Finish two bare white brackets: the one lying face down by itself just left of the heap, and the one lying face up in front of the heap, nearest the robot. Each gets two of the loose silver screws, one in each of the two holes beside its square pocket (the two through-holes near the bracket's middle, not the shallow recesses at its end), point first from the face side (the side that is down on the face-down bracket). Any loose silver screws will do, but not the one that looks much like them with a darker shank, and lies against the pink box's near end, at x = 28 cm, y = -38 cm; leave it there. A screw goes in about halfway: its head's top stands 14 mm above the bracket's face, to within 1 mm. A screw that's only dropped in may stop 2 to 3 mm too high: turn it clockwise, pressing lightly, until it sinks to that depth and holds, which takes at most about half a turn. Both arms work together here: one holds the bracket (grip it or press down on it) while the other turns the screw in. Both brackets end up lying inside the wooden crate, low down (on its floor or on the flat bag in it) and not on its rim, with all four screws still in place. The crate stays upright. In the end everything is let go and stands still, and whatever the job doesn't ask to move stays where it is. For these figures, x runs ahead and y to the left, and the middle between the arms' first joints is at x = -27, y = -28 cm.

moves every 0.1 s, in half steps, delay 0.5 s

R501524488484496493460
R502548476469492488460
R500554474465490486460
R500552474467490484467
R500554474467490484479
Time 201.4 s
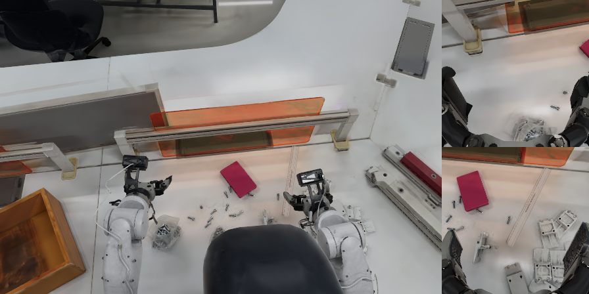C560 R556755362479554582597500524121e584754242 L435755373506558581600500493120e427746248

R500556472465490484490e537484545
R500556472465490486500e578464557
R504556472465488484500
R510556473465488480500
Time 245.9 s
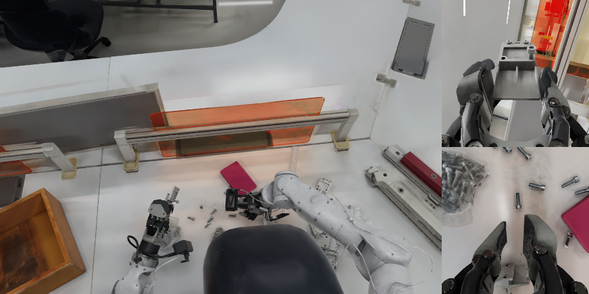C560 R508798357447585502505501600018e593722300 L452742345534474591517596521048e421742210

R502514504501496492500
R500512504501496492500
R500506504
R500500504
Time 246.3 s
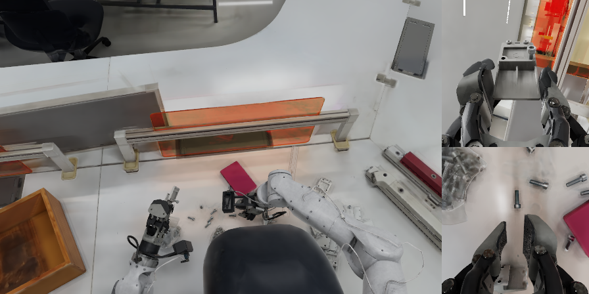C560 R508802357453588500501500600018e588722302 L452742345534474591517596521048e421742210

R502498504
R504500502
R502500502
R502500502
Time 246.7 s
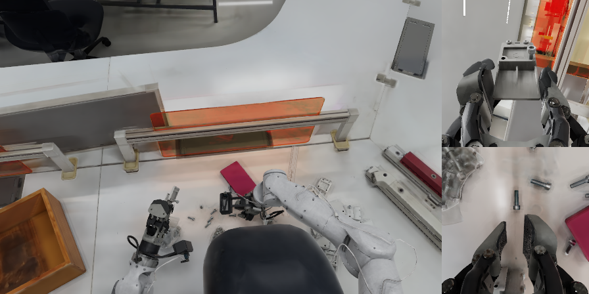C560 R507804358458591499499500600018e585722303 L452742345534474591517596521048e421742210

R502500502
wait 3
R494512502
R490522499500498502500
R488526495
R494520496
R494516498
R492516497
R492516495
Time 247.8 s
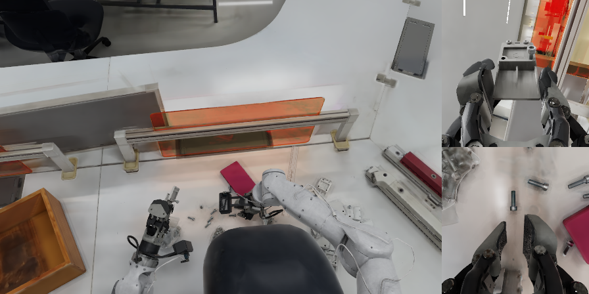C560 R507805359458591499498500600018e583722303 L452742345534474591517596521048e421742210

R492516495e487492507
R496510498e493490508
R502508502
R500508502
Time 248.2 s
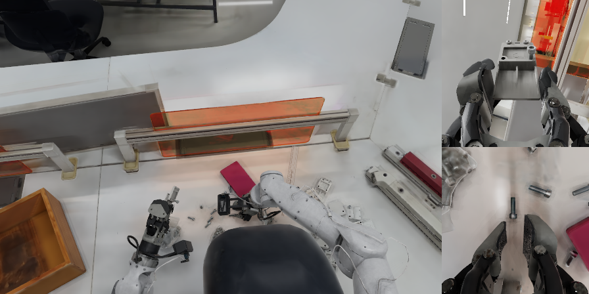C560 R505809359458591499498500600018e580723303 L452742345534474591517596521048e421742210

R498508498
R500506496
R500506496500498498481
R500506496500498498481
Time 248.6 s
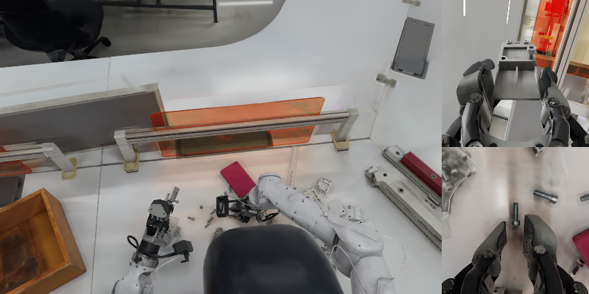C560 R504812358458591499497500600018e578723304 L452742345534474591517596521048e421742210

R500504496498500500491
R502504496498500500493
R502504496500500500493
R502504496500500498493
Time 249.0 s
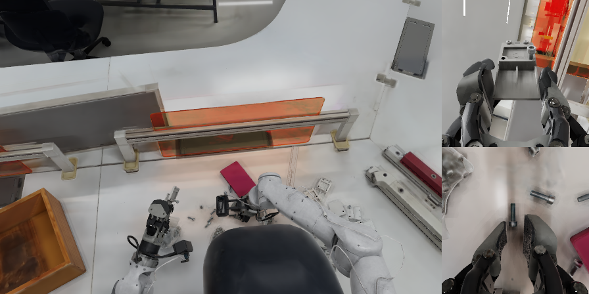C560 R504812359457590499497500600014e578723304 L452742345534474591517596521048e421742210

R502504496
R502504496
R502504498
R502504498
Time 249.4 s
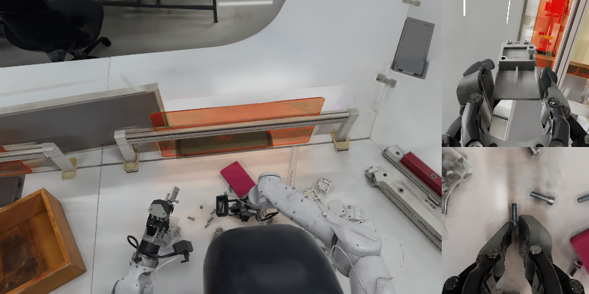C560 R504812359457590499497500600007e578723304 L452742345534474591517596521048e421742210

R502504496
R502504496
R502504498
R502504498
R502504498
R502504498
R502504498
R502504498
R502504498
R496460494502502504493
R493416489505506510493
R481384491511508517493
R473380488515510517493
R465382482515510519493
R463384478513508519493
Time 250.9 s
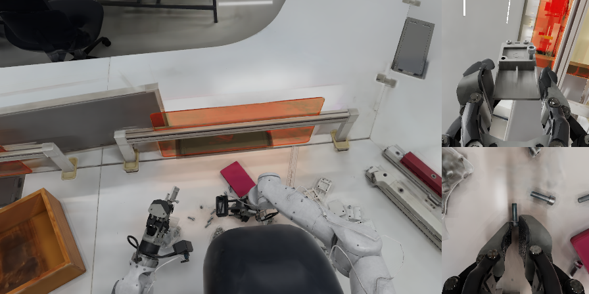C560 R504811358458591499497500600007e579722304 L452742345534474591517596521048e421742210

R462388475513508517493
R460390475513508517493e521504485
R456390473513508517493e511508489
R452394473513510517493
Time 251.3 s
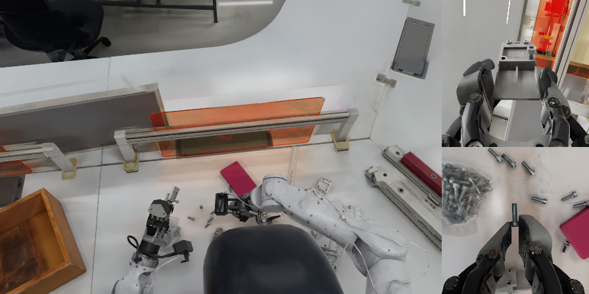C560 R501792354450586508505494600007e592720302 L452742345534474591517596521048e421742210

R448396471513508517493
R446398472513508519493
R435398476515510521493
R429402477517512521493
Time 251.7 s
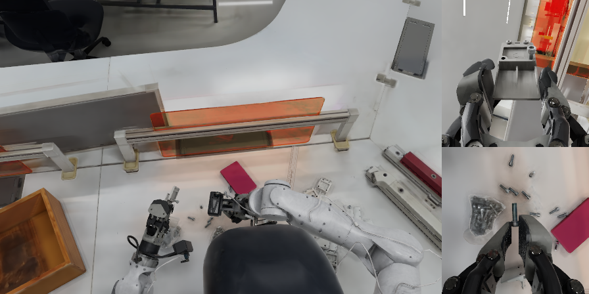C560 R493772349442580518512487598007e598719300 L452742345534474591517596521048e421742210

R441430484515508519493e464518504
R458460493511504515493e474520498
R472480502505506510493
R476480502505504508493
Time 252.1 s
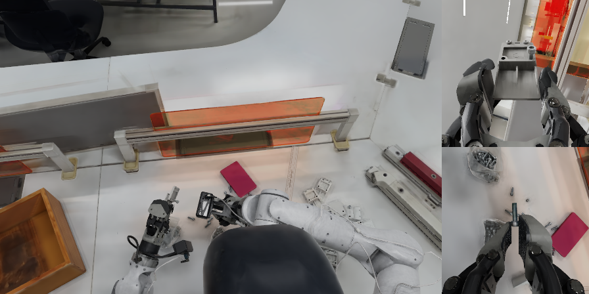C560 R483753343436571529522481596007e597720299 L452742345534474591517596521048e421742210

R482482503506502506493
R486486503504504506493
R486486503504504506493
R484486503504502506493
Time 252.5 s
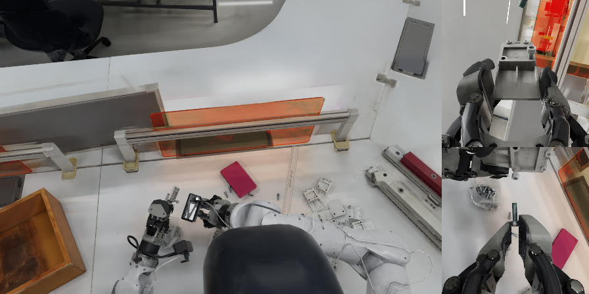C560 R473743341431561539530476592007e591723300 L452742345534474591517596521048e421742210

R486486503504502506493
R490488503
R496492502
R498492504
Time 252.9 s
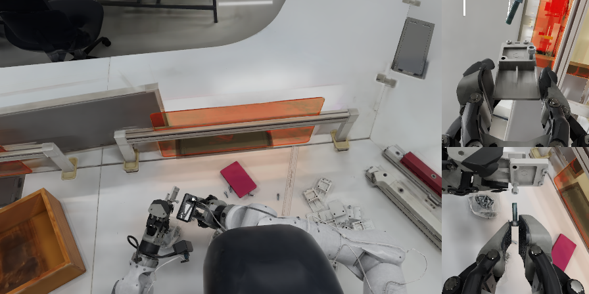C560 R470741341429557542533474591007e589724300 L452742345534474591517596521048e421742210

R500492504
R500492504
R498490504
R500492502
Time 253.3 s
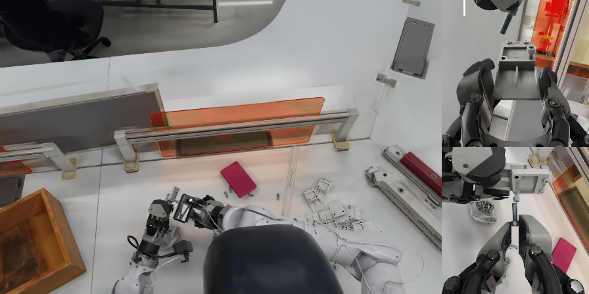C560 R468740341428555543534474590007e588724300 L452742345534474591517596521048e421742210

R500494502
R500496502
hold
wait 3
R488500505
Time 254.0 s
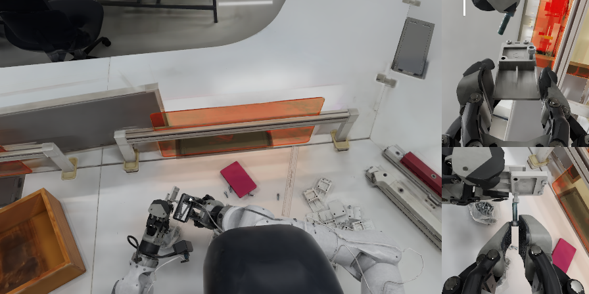C560 R468739341428554543535474590007e587724301 L452742345534474591517596521048e421742210

R477500511502500502493
R479502509
R484506507
R484504507
R484502505500498502493
R486504505
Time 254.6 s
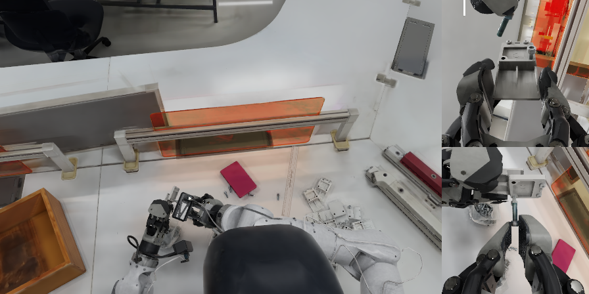C560 R466739342428554544535474590007e586724301 L452742345534474591517596521048e421742210

R492506503
R492504501
R492504499
R494504500
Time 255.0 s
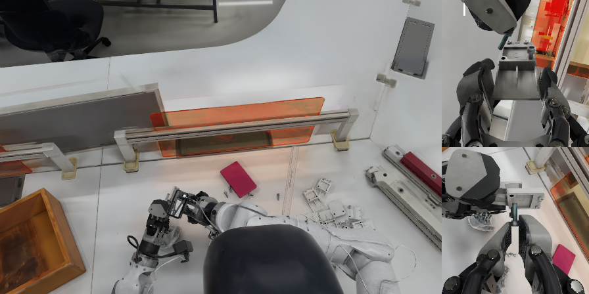C560 R463739344427552544535474590007e583724302 L452742345534474591517596521048e421742210

R494504498
R494504498
R494504498
R496504496
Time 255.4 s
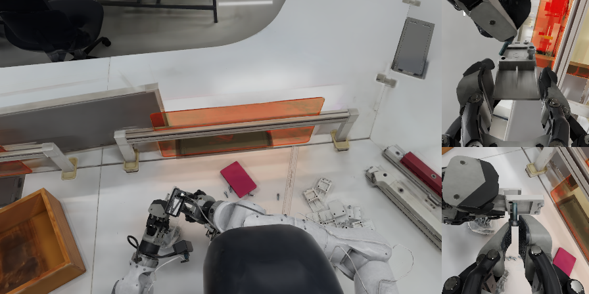C560 R461739345427552544535474590007e582724302 L452742345534474591517596521048e421742210

R496504496
R494504496
R494504494
R496504496
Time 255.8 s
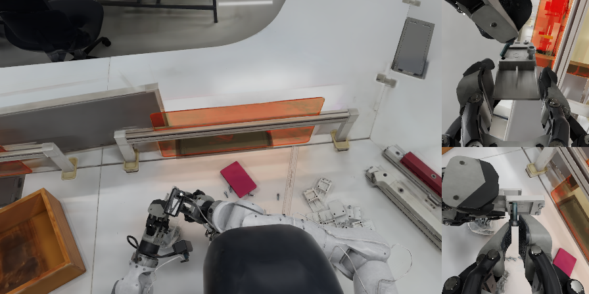C560 R461739345427552544535474590007e581724302 L452742345534474591517596521048e421742210

R496504496 L504500498
R496502496 L504500498
R496502496
R496502496
R498502496
R498502496
R498502496
R498502496
R498502496
R498502496
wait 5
R500496500495504488493
R500492500490508473493
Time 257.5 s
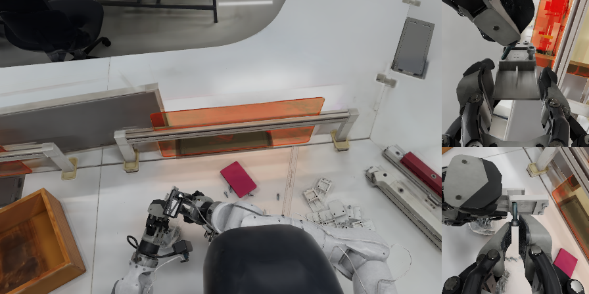C560 R460740345427552544535474590007e581725302 L452742345534474591517596521048e421742210

R498486502488510467493
R498486504488510467493
R496488504488508467493 L496498502
R496488504490510467493 L496500502
R496492506500500494493
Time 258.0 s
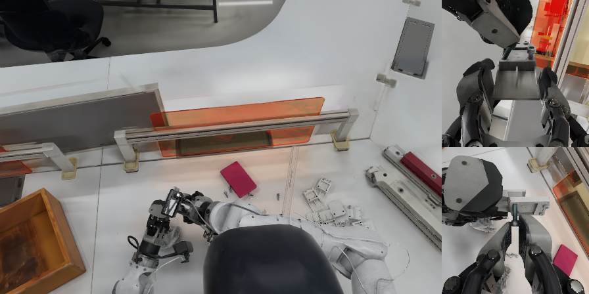C560 R460740344431558543535474590007e578723304 L453742345534475591517596521048e421742210

R496494506509488523493e552504499
R504502504510484533493e579524489 L500506500
R506502504512484531493 L502506500
R504502504512488533493 L502504500
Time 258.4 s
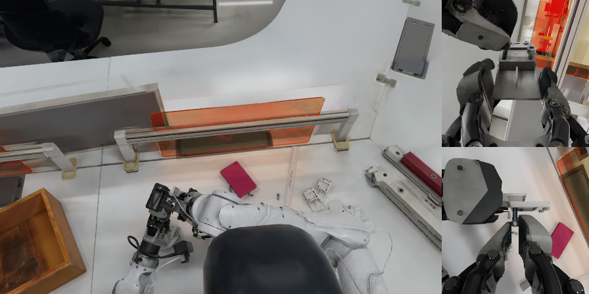C560 R460739344450577541535474590007e567715309 L453742345534474590517596521048e421742210

R504502502512490535493
R504500502512492537493
R506500502512492535493
R506502502512490535493
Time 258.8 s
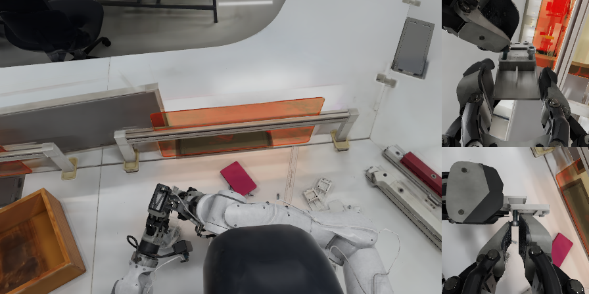C560 R459738345437567540531474591007e573715309 L452741345534474590517596522048e421742210

R504502502510490535493
R504502502510492535493
R504502504512492535493
R504504504512492535493
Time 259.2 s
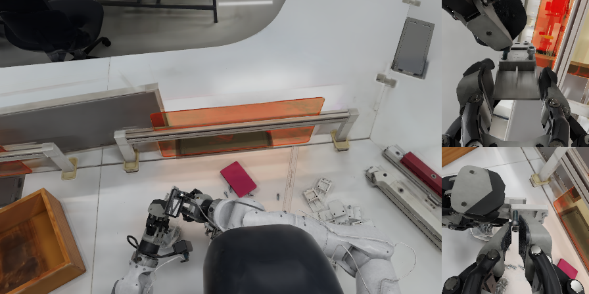C560 R458738345420545539530474592007e584723302 L452741345534474591517596521048e421742210

R504506504510492535493
R504506504510492533493
R502506504512492533493
R500504504502498506493e491514489
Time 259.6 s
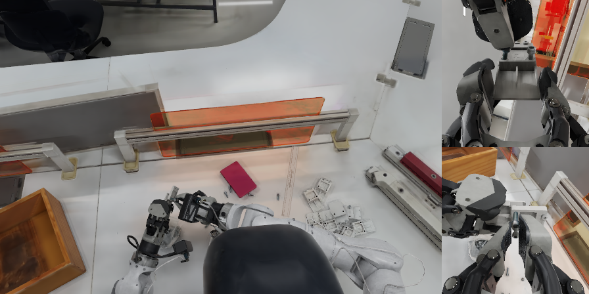C560 R458738345409519536530474592007e590729295 L452741345534474591517596521048e421742210

R500502506491506477493e506498498
R500490502490510471493 L500492500
R502490502492510471493 L502492500
R504494502495504482493 L502494500
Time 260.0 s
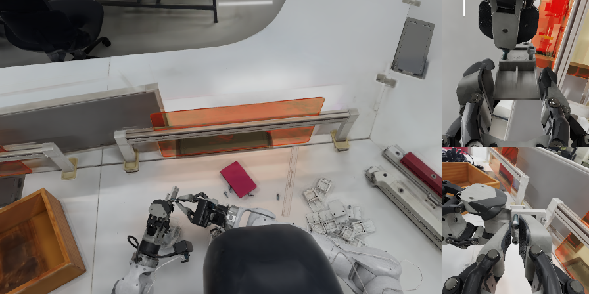C560 R458737345405492529531473591007e590734291 L453742345534474590517596521048e421742210

R504496504500500494493 L502496500
R504502504
R504504504
R504504504
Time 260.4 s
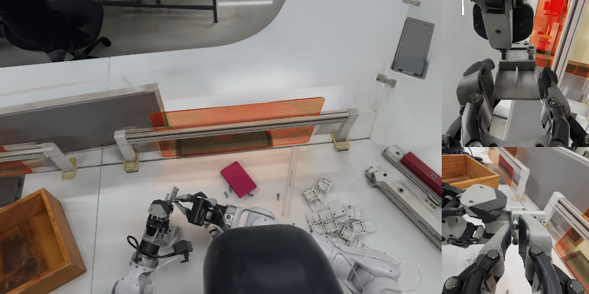C560 R458737345406504533531474592007e589734291 L452743345534475591517596520048e421742210

R504504504
R502504504
R502504504
R502502502
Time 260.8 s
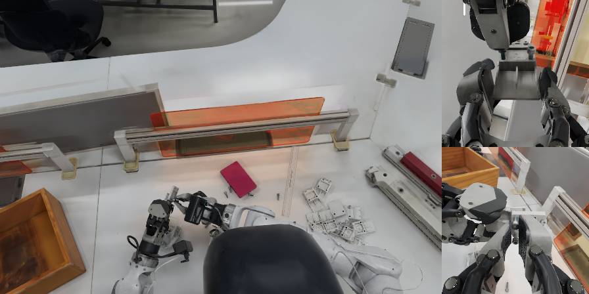C560 R458737345406509533530474592007e590732293 L452742345534474591517596521048e421742210

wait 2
R502502502543498483493
R502502502586492468493
R496498502557498480493
R492496501516508495493
R494498500463510516493 L500498498500502502490
R498498500424510531493 L502498498500504502490
R498498502411510538493 L504498498502506500490
R498498500413510538493e473554450 L504498498502506500490
R500500500413510536493e469554448 L504498498502506502490
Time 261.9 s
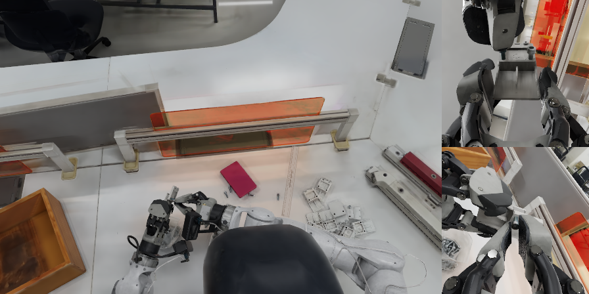C560 R457737345407510536522438575007e591729295 L452742346534475591517596521048e421742210

R500498500411508538493 L504498498502506502490
R498498500411508538493 L502498498502506502490
R498500500409510538493 L502500498500506502490
R498498500411510538493 L502498498500506500490
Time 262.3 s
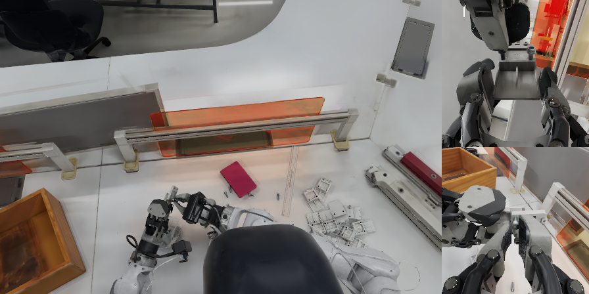C560 R457737345408509537536487592007e588735290 L452742346535475590517596521048e421742211

R498498498411510538493 L502498498502506500490
R498498498411510538493e436536436 L502500500502506502490
R498498498411510538493e428532431 L502500500502506502490
R498496500491502507493
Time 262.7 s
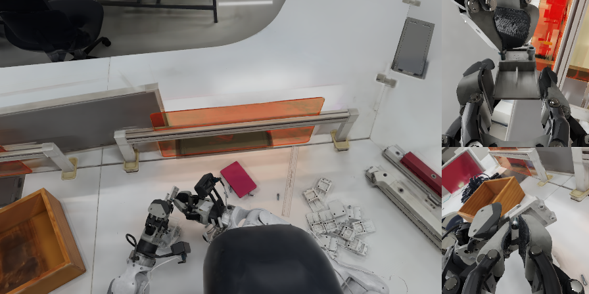C560 R457737345408509537536555576007e582744280 L452742345539474589516596521048e419742211

R496496498572492475493
R496498498541494483493
R496500498482500507493 L502500498500504502490
R496498498461504517493 L502500498500506502490
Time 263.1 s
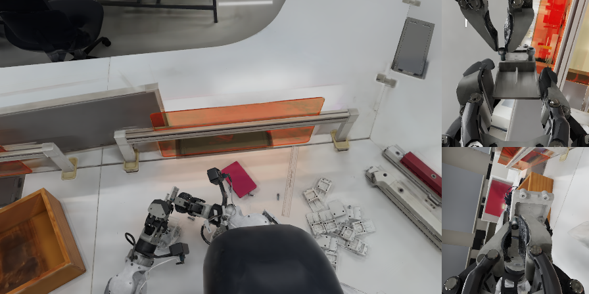C560 R457737345408510538519595523007e574750271 L453742345542474587517596521048e418742212

R496498498461504517493 L502500498500506502490
R496498500461504517493 L502500498502506500490
R496496500461504517493e458510467 L502500500502506500490
R498496500436508528493e435512448
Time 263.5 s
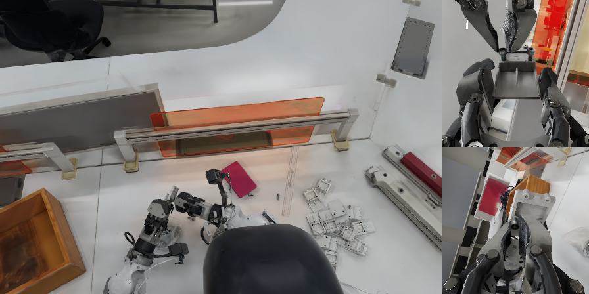C560 R457737345408509538524590537007e573750271 L453742345543474586517596521048e417741213

R498496498411510540493
R498496498403510544493
R498496500403510544493
R498494500444508526493e444492464 Le496498500
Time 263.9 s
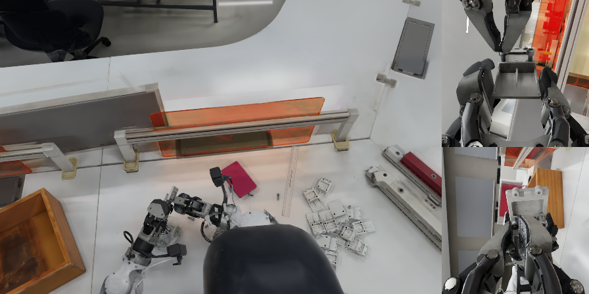C560 R457737345408509538514599510008e567752266 L453742345547474585517596521048e416741214

R498494500483504509493e494500494 Le496498500
R498496498e517504509 Le498498500
R498496500e519504511 Le498500500
R498496500e519504511 Le500500500
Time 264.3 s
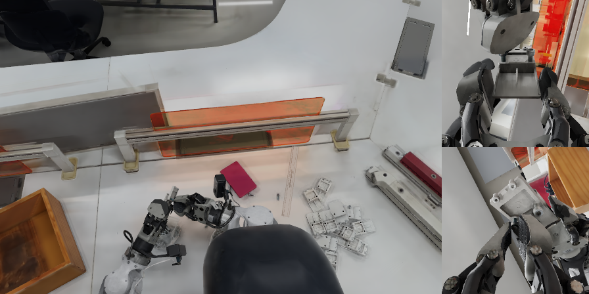C560 R457737344408509538488586450008e554753256 L453742345548474584517596521048e415741214

R498496500461504517493
R498496498461504517493e467492482 Le500500498
R498496500483502509493e500500498 Le500500498
Re523506512 Le500500498
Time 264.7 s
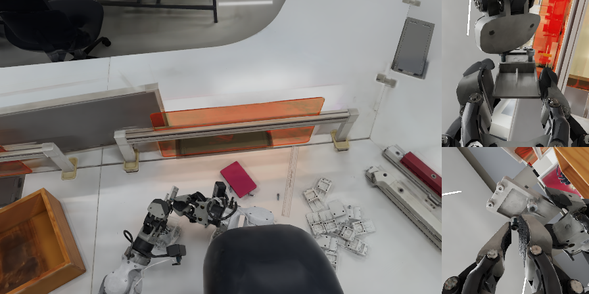C560 R457737344408509538481575437008e549752253 L453742345548473584517596521048e415741214

R498496500e523506514 Le500500498
R498496500e523504512 Le500500498
R498496500e523504512 Le500500498
R498498498461504517493
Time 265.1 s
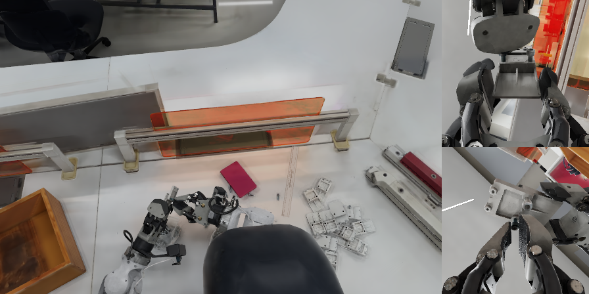C560 R457737345408509539475562426008e546752251 L453742345548473584517596521048e415741215

R498498498461504517493e469494480 Le500500498
R498494500483504511493e504502498 Le500500498
Re527506514 Le500500498
Re527506516 Le500500498
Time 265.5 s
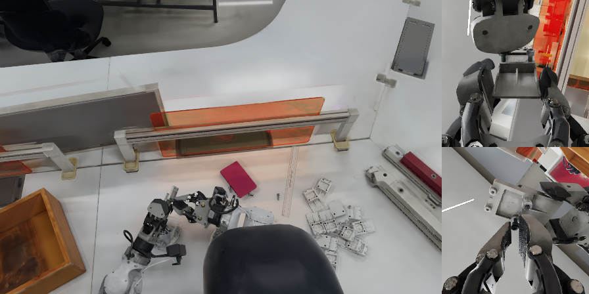C560 R457737345408509538475561425008e549753253 L453742345548473584517596521048e415741215

Re527506518 Le500500498
R500498498459502515493
R500498498459502515493e469492484 Le500500498
R498496500483502509493e504502500 Le500500498
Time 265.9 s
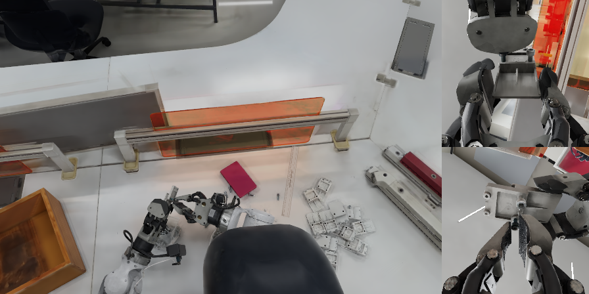C560 R457737345408508539469545417008e547752251 L453742345548473584517596521048e415741215

R498498498e531508514 Le500500498
Re529506516 Le498500498
Re529506518 Le498500498
R500498498459504517493
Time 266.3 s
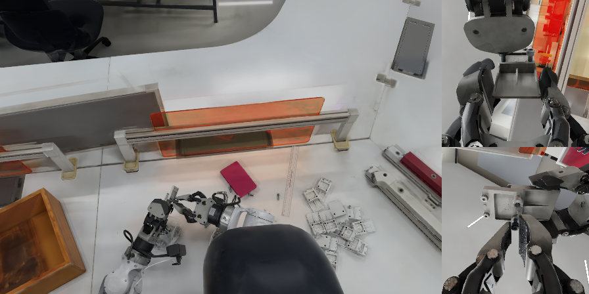C560 R457737345408510539466532411008e547752252 L453742345548473584517596521048e415741215

R500498498481500509493 L500500500498494500490
R498496500529498492493e560510534 L498500500498488498490
R500500496529504488493e572516527 L498504500494480496490
R503504492510512497493 L496506500494474494490
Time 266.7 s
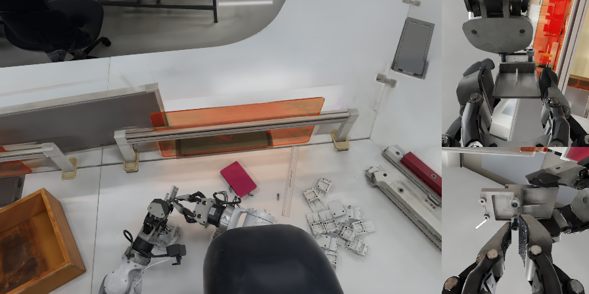C560 R457737345408509539465528411007e549753252 L453742345548473584517596521048e415741214

R501500490502508502493 L496502500496484494490
R501502492 L496502500498494498490
R498500494 L494502502
R498500494 L494502502
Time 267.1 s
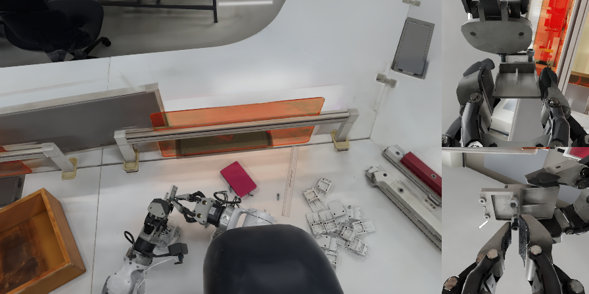C560 R457736345409508541463527411008e551753253 L453741345543474587516596521048e417741213

R498500494 L494502502
R498500494 L494502502
R498500494 L494502502
R498498496 L494500502
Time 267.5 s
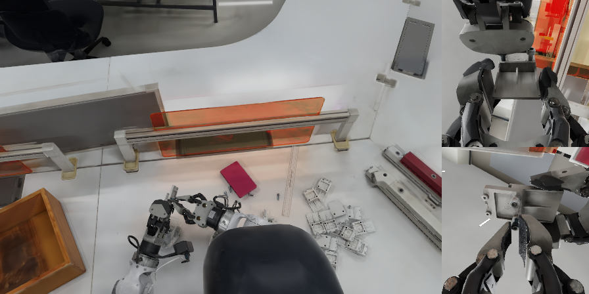C560 R457736345411507545459531414008e554754252 L453741345534474590516596521048e421742210

R498498496 L496500502
R498498496 L496500502
R496500496 L496502502
R496500496 L496502502
